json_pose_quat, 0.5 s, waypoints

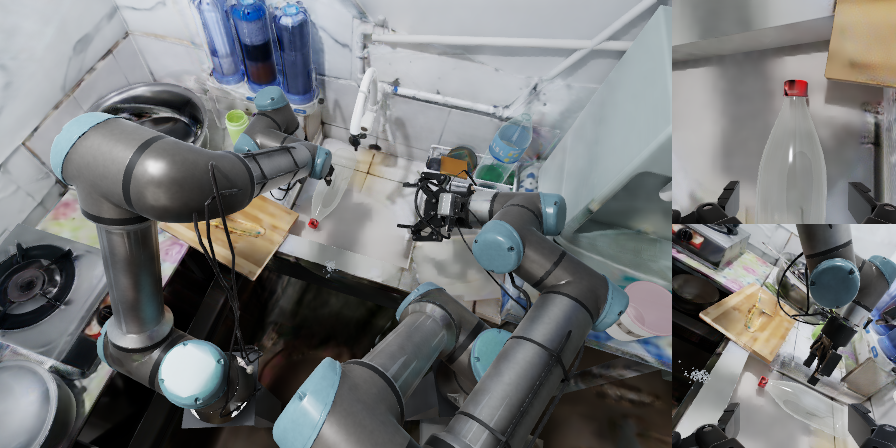R 337 -137 253, 45 69 -57, 86 -17 48, 87. L 555 62 54, -12 -33 -94, 35 87 -35, 88. Camera -136 36 986, 51 -3 -86, -4 -100 1
{"right": {"position": [0.337, -0.137, 0.253], "rotation": [0.085, -0.611, -0.640, -0.458], "gripper": 0.087}, "left": {"position": [0.555, 0.062, 0.054], "rotation": [0.027, -0.188, -0.966, 0.174], "gripper": 0.088}}

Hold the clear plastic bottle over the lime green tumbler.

{"right": {"position": [0.337, -0.137, 0.254], "rotation": [0.086, -0.611, -0.639, -0.459], "gripper": 0.088}, "left": {"position": [0.550, 0.035, -0.029], "rotation": [0.025, -0.197, -0.965, 0.173], "gripper": 0.087}}
